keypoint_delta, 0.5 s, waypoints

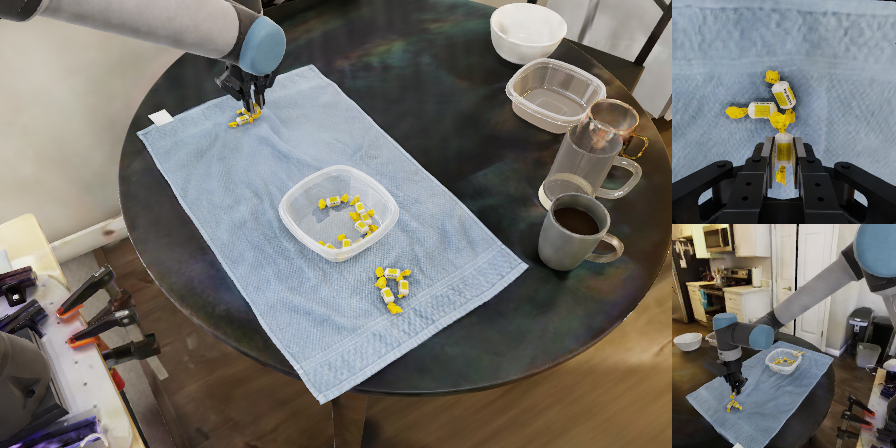R -159 703 854, 1 100 1, 82 -1 57, 13. Camera 768, 0 79 62, 100 0 0

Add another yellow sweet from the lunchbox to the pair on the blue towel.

R499519500511499507489499492
